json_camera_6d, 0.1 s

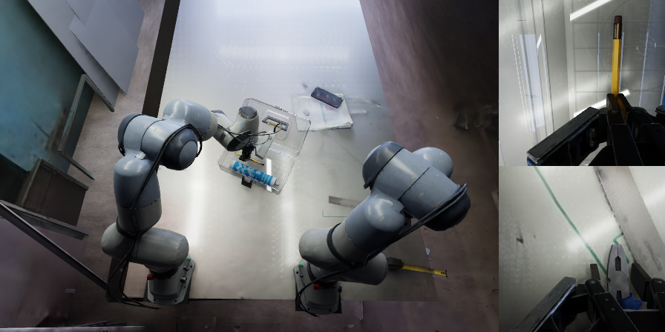R 499 210 1247, -30 26 92, 53 -75 39, 39. L -7 -41 1362, 0 46 89, -42 80 -42, 6. Camera 1214, 1 -46 -89
{"right": {"position": [0.499, 0.210, 1.247], "rotation": [-0.790, -0.607, -0.086, 0.534, -0.750, 0.391], "gripper": 0.039}, "left": {"position": [-0.007, -0.041, 1.362], "rotation": [0.905, 0.378, -0.193, -0.425, 0.805, -0.415], "gripper": 0.006}}

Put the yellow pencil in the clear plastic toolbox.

{"right": {"position": [0.500, 0.214, 1.249], "rotation": [-0.789, -0.609, -0.078, 0.535, -0.744, 0.399], "gripper": 0.039}, "left": {"position": [-0.008, -0.039, 1.361], "rotation": [0.905, 0.378, -0.192, -0.424, 0.803, -0.418], "gripper": 0.000}}
